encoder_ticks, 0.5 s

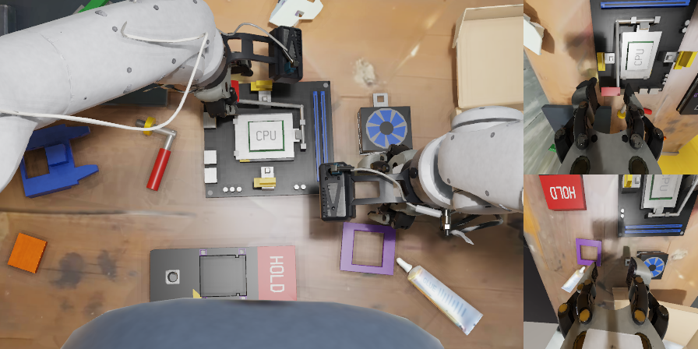R joints 38 -74 -78 -109 -12 -14 -2, 332 -148 102, -3 34 -94, 100 9 0, 54. L joints -13 -87 56 -64 -4 -29 -21, 468 53 70, 2 -24 -97, -100 -9 0, 45. Camera 197 -6 1036, 16 1 -99, 6 -100 0
2479,1206,1160,813,1913,1883,2026,54,1897,1060,2683,1322,2004,1720,1813,45

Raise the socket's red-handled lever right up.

2479,1206,1160,813,1913,1883,2026,53,1896,1057,2683,1322,2001,1722,1807,33
